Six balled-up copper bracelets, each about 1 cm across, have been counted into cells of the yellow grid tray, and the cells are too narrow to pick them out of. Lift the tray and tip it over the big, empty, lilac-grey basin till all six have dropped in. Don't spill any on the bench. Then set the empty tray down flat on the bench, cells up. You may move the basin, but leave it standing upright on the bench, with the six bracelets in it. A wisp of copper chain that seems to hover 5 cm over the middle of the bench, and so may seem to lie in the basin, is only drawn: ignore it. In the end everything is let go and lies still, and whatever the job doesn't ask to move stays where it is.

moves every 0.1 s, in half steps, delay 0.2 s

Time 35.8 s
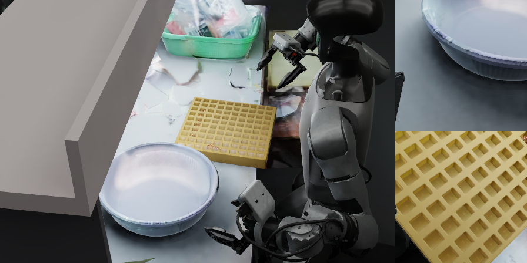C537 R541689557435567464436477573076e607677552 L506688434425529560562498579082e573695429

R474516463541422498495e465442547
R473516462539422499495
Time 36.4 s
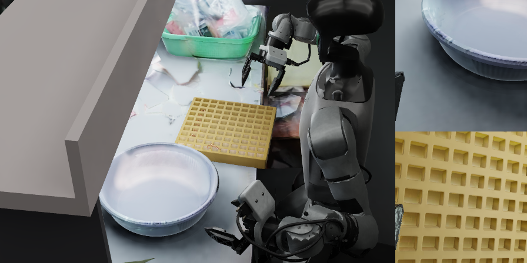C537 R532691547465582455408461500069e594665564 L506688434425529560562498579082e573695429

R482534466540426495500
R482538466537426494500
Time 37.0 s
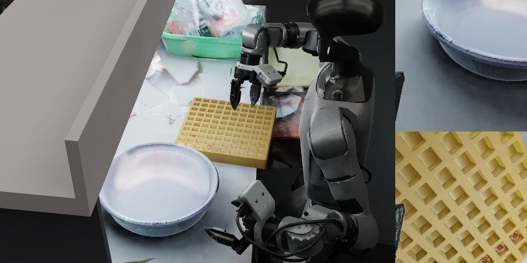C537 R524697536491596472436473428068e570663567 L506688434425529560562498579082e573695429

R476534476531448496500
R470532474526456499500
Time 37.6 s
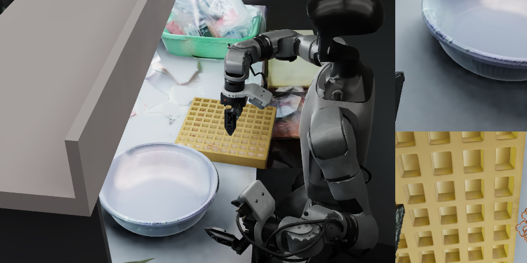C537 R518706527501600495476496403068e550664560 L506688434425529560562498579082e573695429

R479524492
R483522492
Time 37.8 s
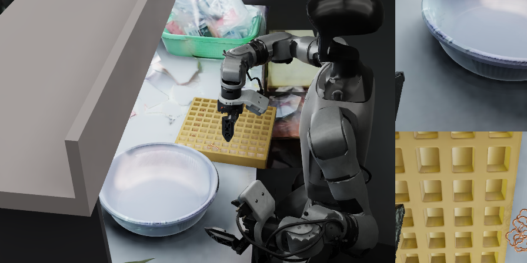C537 R516709525502600498480498402068e548664558 L506688434425529560562498579082e573695429

R484512494
R488508497e492482497
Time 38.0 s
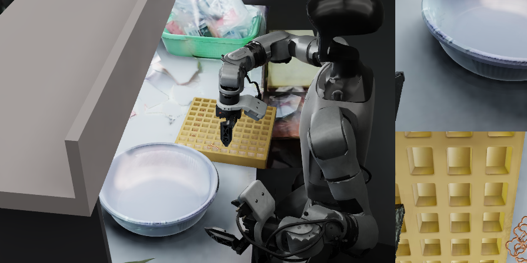C537 R515712525502600499480499402068e546664557 L506688434425529560562498579082e573695429

R490502498e493474499
R491498500
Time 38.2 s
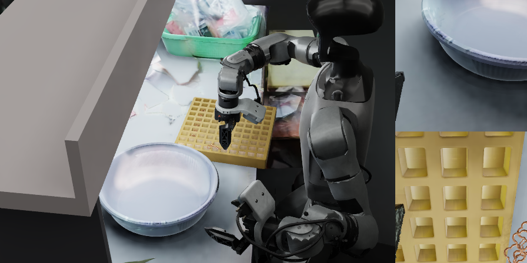C537 R515714524502600499480499402068e546664557 L506688434425529560562498579082e573695429

R495496498
R490490498
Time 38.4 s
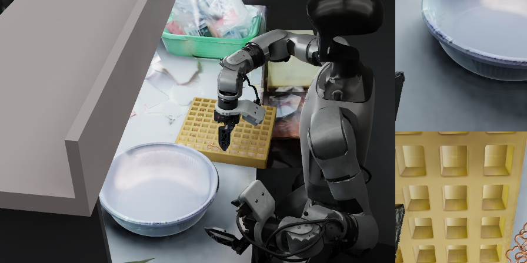C537 R514715524501600500480500402068e545662557 L506688434425529560562498579082e573695429

R489488496
R488488497
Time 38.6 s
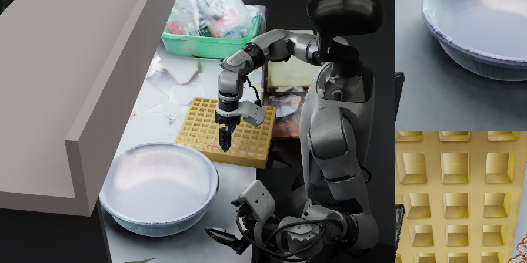C537 R515715524502600500480500402068e545662557 L506688434425529560562498579082e573695429

R488488497
R488488499
R488488497
R488488497
R488488499
R488488499
R488488499
R488488499
R488488497
R490490498
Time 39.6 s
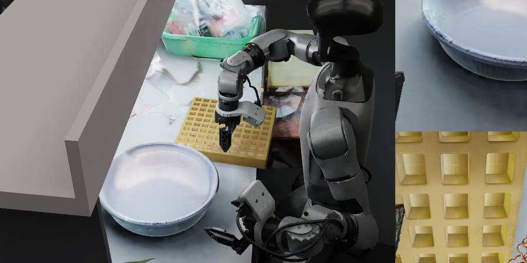C537 R515715524502600499480500402068e545662557 L506688434425529560562498579082e573695429

R493492499
R495494498
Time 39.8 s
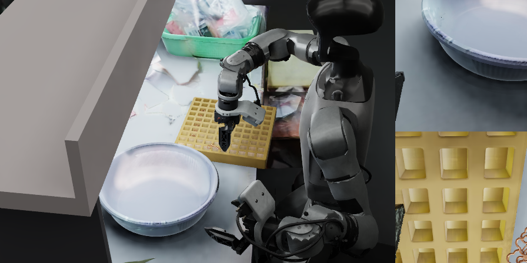C537 R514715524501600500480500402068e545662557 L506688434425529560562498579082e573695429

R495494498
R495494498
R495492498
R493494499
R495494498
R495496498
R495496498
R495496498
R495496498
R495494498
R497496497
R497496499
hold
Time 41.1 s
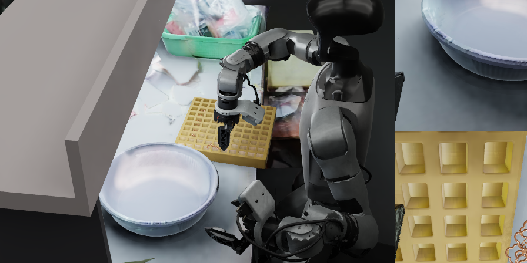C537 R514714524500600500480500402068e545661557 L506688434425529560562498579082e573695429

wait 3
R498510496499498498500
R498520496
R499526498
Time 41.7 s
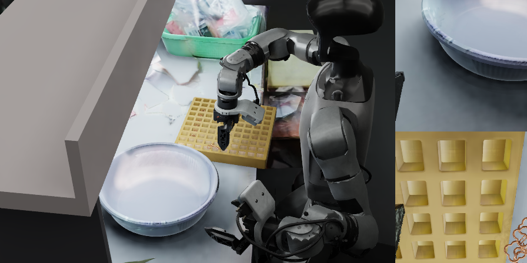C537 R513714524500600499480499402068e545661556 L506688434425529560562498579082e573695429

R503530503
R503526503
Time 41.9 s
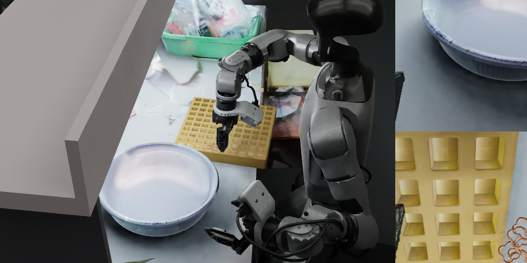C537 R513715523500600498480498402068e545662556 L506688434425529560562498579082e573695429

R503524503e497502497
R505524502e497500497
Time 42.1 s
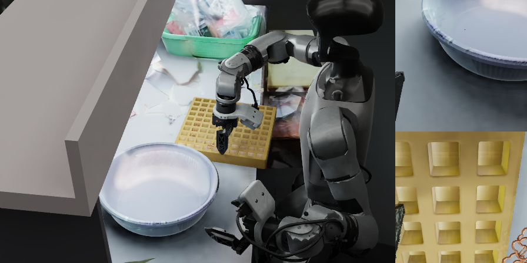C537 R513717524500600499480499402068e544663556 L506688434425529560562498579082e573695429

R505524502
R501518502
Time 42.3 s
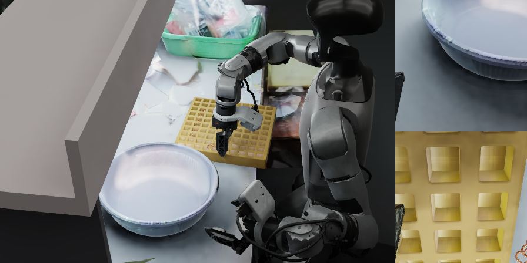C537 R513719524500600498480498402068e544663555 L506688434425529560562498579082e573695429

R503514501
R504510500
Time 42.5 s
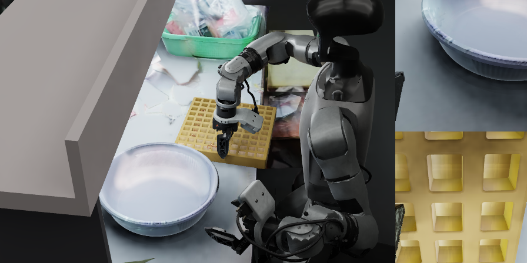C537 R513720524500600499481499402068e544663555 L506688434425529560562498579082e573695429

R505508502
R505508502501500497460
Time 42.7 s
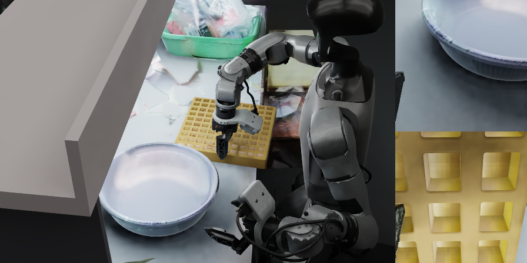C537 R513721524500600499481499402068e544663555 L506688434425529560562498579082e573695429

R505508502501500497460
R504506498499500498460
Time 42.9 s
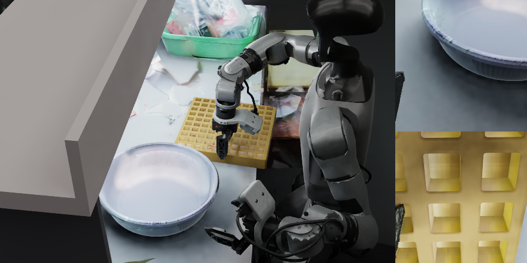C537 R513721524500600499481499402061e544663555 L506688434425529560562498579082e573695429

R504506498499500498460
R504506498499500498460
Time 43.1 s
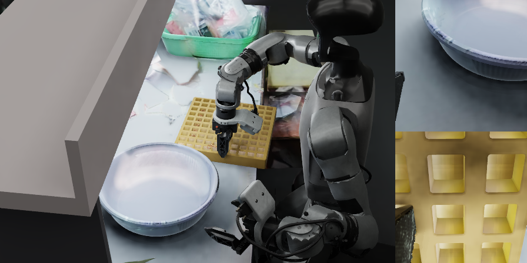C537 R513721524500600499481499402054e544664555 L506688434425529560562498579082e573695429

R504506498499500498460
R498496501500500500490
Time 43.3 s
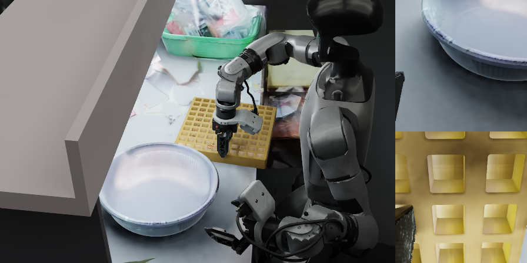C537 R513721524500600499481499402054e544664555 L506688434425529560562498579082e573695429

R495488503501500502490
R493476503
R493466503499500503490
R493472503
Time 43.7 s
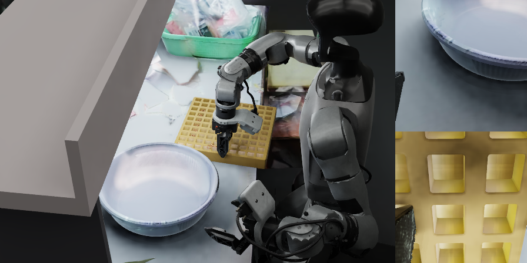C537 R513720524500600498480498402054e544663555 L506688434425529560562498579082e573695429

R492468506500500504490
R493464503496500506490
